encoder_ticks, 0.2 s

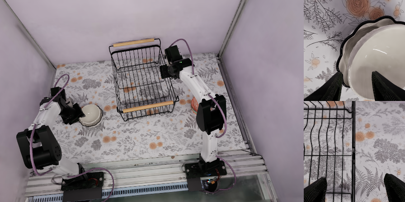R joints 17 114 106 -48 5 7, 498 -178 188, 55 7 -83, 13 -99 0, 70. L joints 11 95 65 -51 12 -19, 319 329 81, 18 -17 -97, 45 -86 24, 39. Camera -128 -38 1000, 48 -3 -87, -9 -100 -2
2238,3345,3253,1507,2108,2129,70,2168,3132,2787,1465,2179,1836,39

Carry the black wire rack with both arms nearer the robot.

2238,3345,3253,1507,2108,2129,70,2036,3127,2897,1401,2092,1771,40
